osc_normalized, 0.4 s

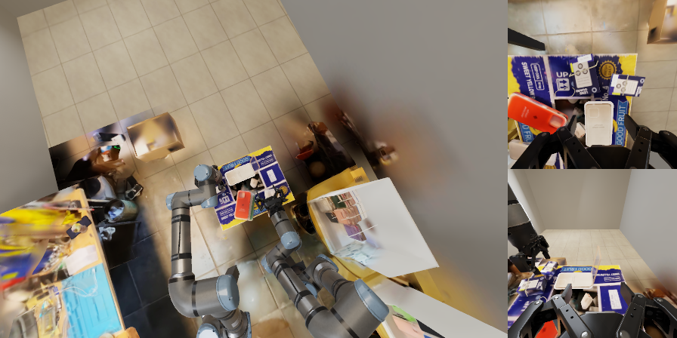R 542 -276 225, 87 0 -50, 0 -100 0, 88. L 700 -73 119, 0 -12 -99, 100 0 0, 85. Camera 455 -193 1343, 18 -6 -98, -39 -92 -1

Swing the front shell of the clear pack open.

[0.000, 0.000, 0.000, 0.000, 0.000, 0.000, -1.00, 0.000, 0.000, -0.008, 0.000, 0.000, 0.000, -1.00]
